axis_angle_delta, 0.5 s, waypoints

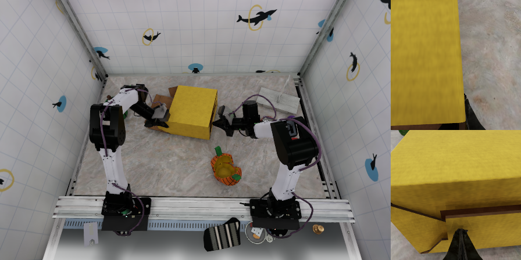R 366 -69 86, 26 88 -39, 96 -29 -2, 0. L 359 162 79, -17 -67 -72, -97 25 0, 2. Camera -165 -14 946, 50 4 -87, 2 -100 -3

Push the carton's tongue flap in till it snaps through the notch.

right position: 0.7 1.0 -0.8; rotation: -0.57 0.11 -0.82 2.9
left position: -0.1 -0.2 0.1; rotation: -0.54 0.83 -0.13 0.8; gripper: 0.0
